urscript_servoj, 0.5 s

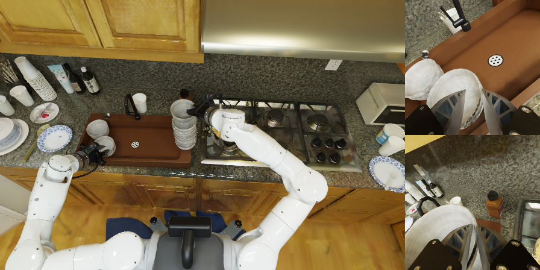R joints 27 -49 1 -96 150 29 -46, 582 9 365, 72 48 -50, 36 -88 -32, 2. L joints 1 10 -3 -95 -49 25 -41, 500 464 118, 73 -22 -65, -51 -80 -31, 23. Camera -81 -24 1113, 56 -1 -83, 2 -100 2
servoj([0.4788, -0.8533, 0.0141, -1.6728, 2.6264, 0.5034, -0.7966]) # right
rq_move(249) # right
servoj([0.0240, 0.1696, -0.0473, -1.6534, -0.8517, 0.4396, -0.7069]) # left
rq_move(184) # left

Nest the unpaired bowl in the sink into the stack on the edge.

servoj([0.4496, -0.8480, -0.0025, -1.6934, 2.5937, 0.4958, -0.7789]) # right
rq_move(255) # right
servoj([0.0378, 0.1526, -0.0229, -1.6513, -0.8663, 0.4193, -0.6699]) # left
rq_move(175) # left
